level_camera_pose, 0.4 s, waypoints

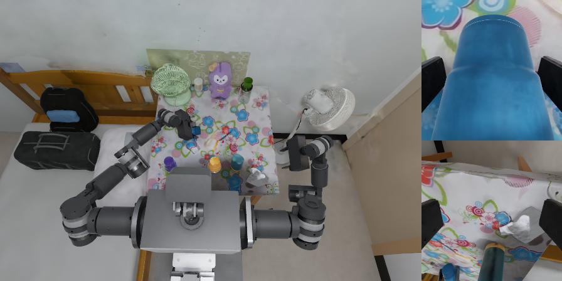R 404 1092 484, -25 95 18, 2 19 -98, 85. L -77 1182 707, 47 86 21, 19 13 -97, 81. Camera 1212, 2 88 48, 100 -2 0
R601773371475595518502519402085 L481796427547586521519513403081

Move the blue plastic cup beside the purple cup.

R601773371475595518502519402086 L481795427547586522519514403061
